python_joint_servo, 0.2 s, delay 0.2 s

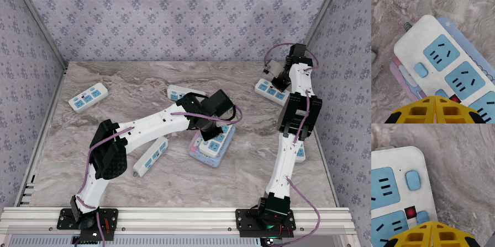R joints -15 147 136 -54 -7 -60, 574 -442 53, 42 1 -91, 66 -69 30, 0. L joints -59 122 113 -54 -8 14, 289 -127 146, 34 -30 -89, -90 -37 -23, 0. Camera -172 -30 932, 52 0 -85, 0 -100 0
right.servo_j([-0.263, 2.569, 2.366, -0.950, -0.124, -1.052])
right.gripper.move(0.000)
left.servo_j([-1.027, 2.132, 1.972, -0.947, -0.143, 0.239])
left.gripper.move(0.000)

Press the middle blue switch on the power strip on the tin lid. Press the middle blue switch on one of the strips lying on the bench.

right.servo_j([-0.257, 2.574, 2.360, -0.938, -0.127, -1.046])
left.servo_j([-1.028, 2.161, 1.956, -0.941, -0.146, 0.239])
